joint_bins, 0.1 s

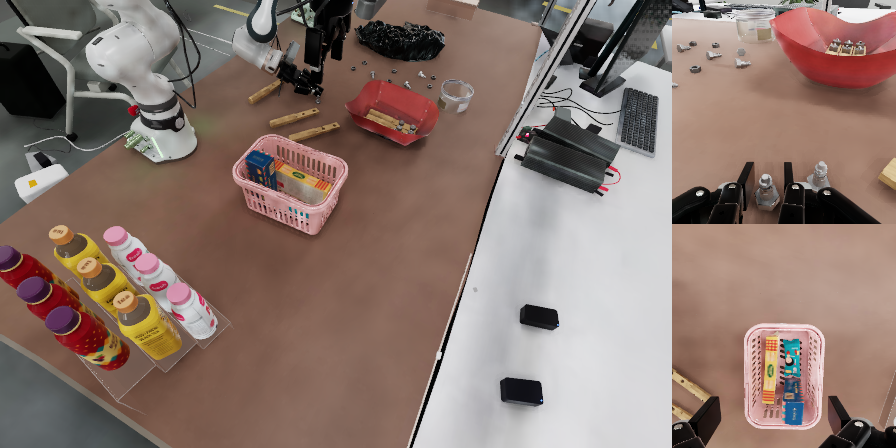R joints -1 1 -1 -90 0 90 -5, 557 -542 461, -1 0 -100, 6 -100 0, 91. L joints -77 49 -10 -99 73 101 -150, 274 -21 21, 86 25 -44, 28 -96 0, 29. Camera 847 -1137 852, -22 55 -80, 89 45 6

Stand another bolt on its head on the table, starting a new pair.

128 128 128 128 128 128 128 255 128 127 128 127 128 128 129 83
